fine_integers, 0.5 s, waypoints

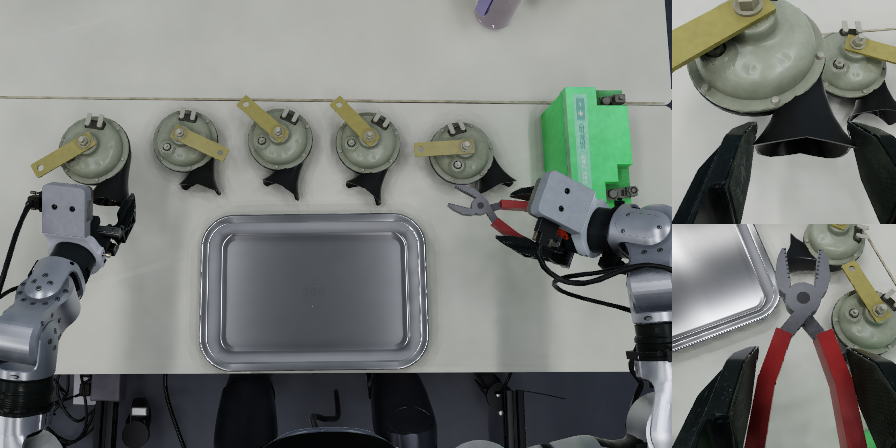R 290 -215 155, 28 67 -69, 92 -40 -2, 51. L 335 272 108, 79 -13 -60, -15 -99 2, 54. Camera 150 0 915, 18 -1 -98, -2 -100 1
29049,-21539,15498,-21216,-13852,-9001,5102,33545,27206,10814,27239,-1859,13670,5382

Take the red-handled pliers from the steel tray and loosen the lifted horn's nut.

28345,-24531,15331,-21500,-13431,-9361,4778,33648,29336,6226,27757,-517,13884,1291
